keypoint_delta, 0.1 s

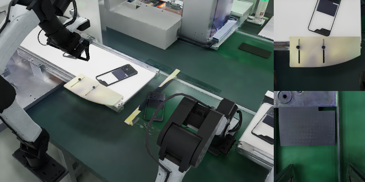R 296 807 595, 30 89 34, 75 0 -66, 62. L -208 522 767, 29 89 36, 80 -2 -60, 98. Camera 822, 0 67 74, 100 0 0

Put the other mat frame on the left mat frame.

R499501499504500496497500502
